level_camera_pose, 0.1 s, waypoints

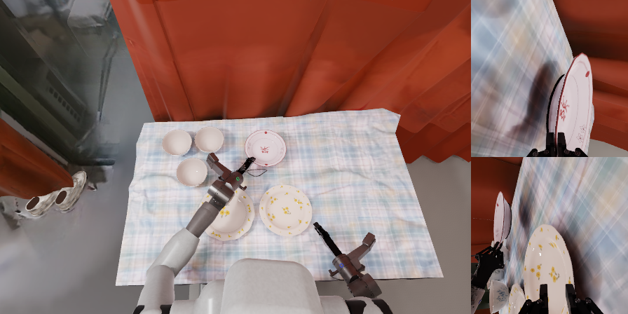R 317 1066 230, -36 38 85, 35 90 -26, 20. L 78 1061 516, 50 43 75, 31 -90 31, 3. Camera 1141, 0 90 45, 100 0 0
R579766307464538585535590474020 L519765379550543575531410531003

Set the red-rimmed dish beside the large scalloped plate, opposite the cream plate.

R579767307464539585536590474020 L513762374551545573533411531000
